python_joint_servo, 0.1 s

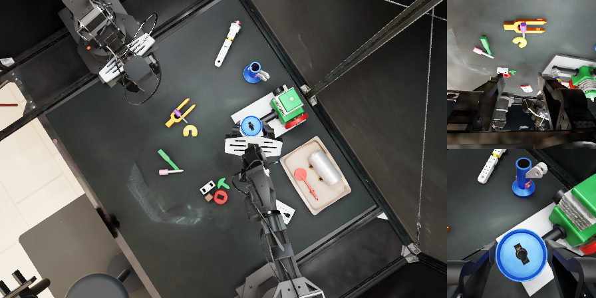R joints -20 13 15 -24 27 -145, 214 15 112, 35 50 -79, 80 -60 -2, 60. L joints 8 -50 50 2 56 -1, 40 242 206, 8 -58 -81, 99 17 -3, 44. Camera 92 -31 1059, 2 3 -100, 84 -55 0
right.servo_j([-0.347, 0.226, 0.261, -0.422, 0.478, -2.529])
right.gripper.move(0.060)
left.servo_j([0.146, -0.878, 0.875, 0.036, 0.980, -0.010])
left.gripper.move(0.044)

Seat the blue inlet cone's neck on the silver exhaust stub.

right.servo_j([-0.347, 0.235, 0.274, -0.439, 0.461, -2.509])
right.gripper.move(0.018)
left.gripper.move(0.046)
